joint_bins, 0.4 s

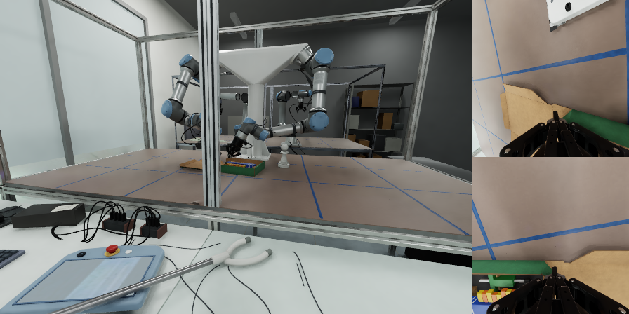R joints 43 -48 74 -85 129 -295, 531 -174 47, -19 4 -98, -18 -98 -1, 0. L joints -16 -139 -76 -130 -99 103, 318 -136 43, 9 -48 -87, 16 87 -47, 0. Camera 1688 256 341, -95 -23 -20, -24 97 0

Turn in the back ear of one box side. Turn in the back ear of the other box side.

127 129 129 128 127 129 0 127 129 128 127 127 128 0
